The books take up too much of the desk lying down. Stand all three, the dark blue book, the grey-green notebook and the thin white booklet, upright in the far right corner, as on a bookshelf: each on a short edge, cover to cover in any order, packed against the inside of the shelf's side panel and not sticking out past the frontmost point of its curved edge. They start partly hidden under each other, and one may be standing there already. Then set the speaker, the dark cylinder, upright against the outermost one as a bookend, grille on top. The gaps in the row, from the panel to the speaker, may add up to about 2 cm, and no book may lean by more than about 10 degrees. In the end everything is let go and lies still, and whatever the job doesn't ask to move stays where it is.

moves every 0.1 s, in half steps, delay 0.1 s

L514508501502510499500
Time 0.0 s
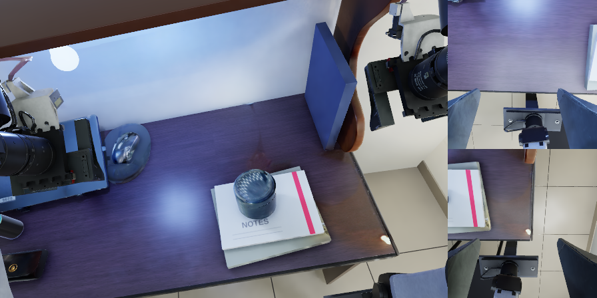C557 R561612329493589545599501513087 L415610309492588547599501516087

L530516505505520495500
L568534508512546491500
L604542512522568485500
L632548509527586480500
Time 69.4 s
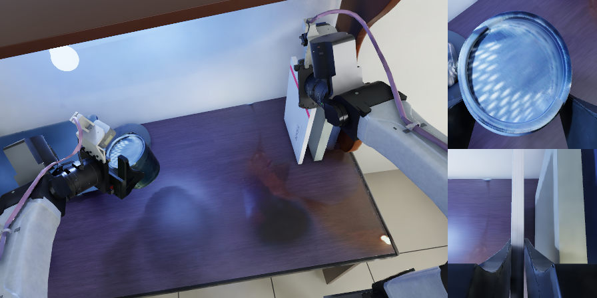C557 R529630369488551585599503513012 L428642336548551572582503443084

R501516494494500499490 L622568560484512496490
R501516494494500499490 L620574559484512498490
R501516494494500499490 L619572561485512501490
R501516494494500499490 L618564565489514502490
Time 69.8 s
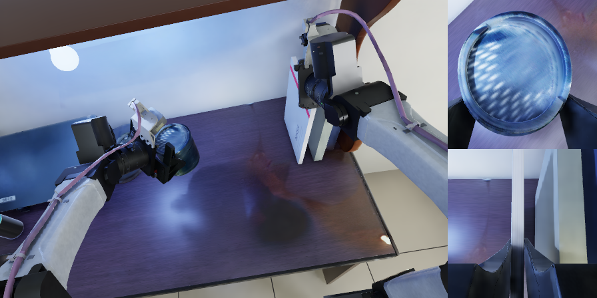C557 R529630369488551585599503513012 L449650344558552563573500432084

R501516494494500499490 L618548575495514503490
R501516494494500499490 L617534585501514504490
R501516494494500499490 L621528588503516503490
R501516494494500499490 L623532587503516503490
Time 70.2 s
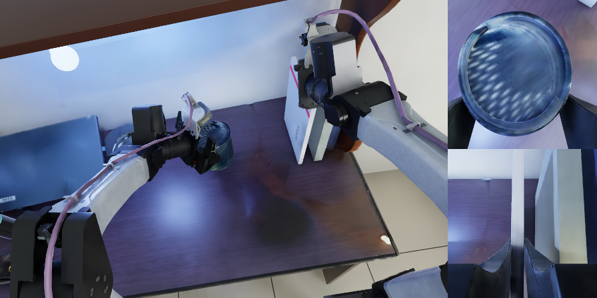C557 R529630369488551585599503513012 L471660354567554551563496422084

R501516494494500499490 L618536582503514503490
R501516494494500499490 L613536576503512503490
R501516494494500499490 L602534565505506503490
R501516494494500499490 L591534557505500503490
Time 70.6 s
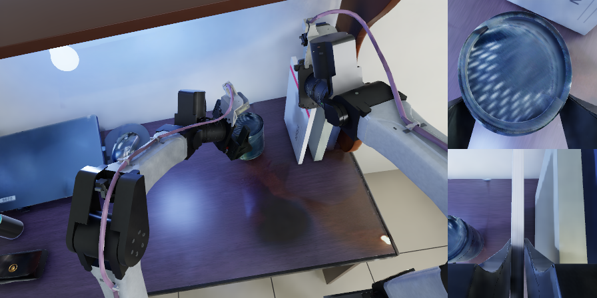C557 R529630369488551585599503513012 L492667365573555542552495415084

R501516494494500499490 L576530545505494503490
R501516494494500499490 L566526540503492503490
R501516494494500499490 L544514533503490503490
R501516494494500499490 L526510529503490503490
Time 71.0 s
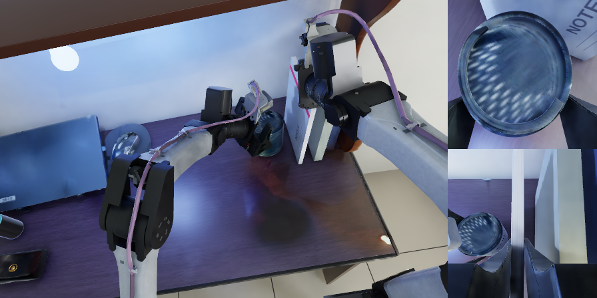C557 R529630369488551585599503513012 L505672369574554540550496413084

R501516494494500499490 L511508521503490503490
R501516494494500499490 L507506522503490503490
R501516494494500499490 L506506520503492503490
R501516494494500499490 L506504520503492505490
